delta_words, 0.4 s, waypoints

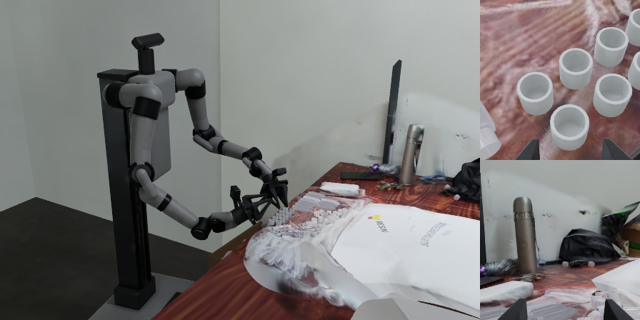R 93 728 1600, 86 -42 31, 36 7 -93, 35. L 158 801 1702, 34 51 -79, -92 0 -39, 29. Camera 821, 0 34 94, 100 0 0

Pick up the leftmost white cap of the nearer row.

R down 1 away 2 tipaway 0 open 1 L right 7 down 5 near 16 tipnear 1 close 16
